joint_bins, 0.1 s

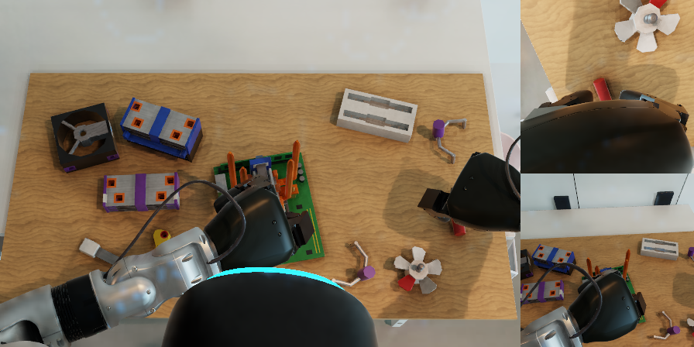R joints -47 -62 71 43 -62 -44 -47, 295 -226 49, 1 1 -100, 18 98 1, 26, tips -30 67 135, -29 100 127, -56 40 57. L joints -21 46 -58 -25 84 5 -3, 251 19 97, 52 -5 -85, 20 -96 18, 15, tips 0 72 130, 4 94 132, 43 42 57. Camera 0 0 859, 38 4 -92, 9 -100 -1

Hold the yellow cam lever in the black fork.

128 128 128 128 128 128 128 90 128 128 128 128 128 128 128 128 128 116 142 135 123 99 114 124 60 128 128 128 128 128 128 128 128 128
